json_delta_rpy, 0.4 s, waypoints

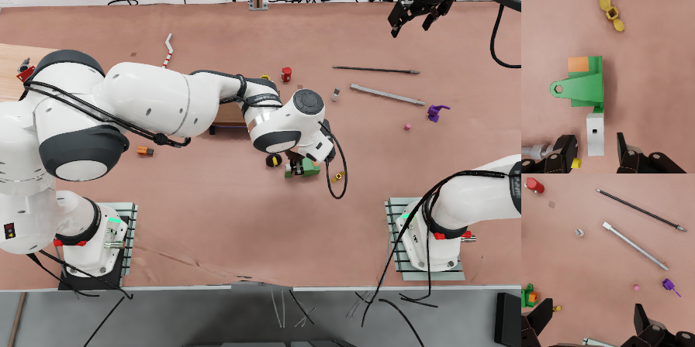R 433 -401 383, -1 -1 -100, 24 -97 0, 88. L 175 -101 101, 0 0 -100, -99 -10 0, 49. Camera -225 8 1027, 37 -1 -93, -2 -100 0

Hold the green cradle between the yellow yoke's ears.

{"right": {"position": {"x": -0.1, "y": -0.1, "z": 0.0}, "grip": 1.00}, "left": {"position": {"x": 1.0, "y": -3.1, "z": -22.9}, "rotation": {"roll": 0.1, "pitch": 0.0, "yaw": -0.1}}}
